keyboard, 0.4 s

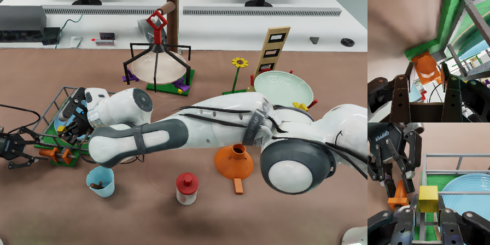R -374 632 483, -81 58 12, 15 0 99, 22. L -439 679 437, 82 55 15, 12 -42 90, 37. Camera 728, 2 76 65, 100 -3 0

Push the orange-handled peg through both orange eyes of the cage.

R> x22 L> x1
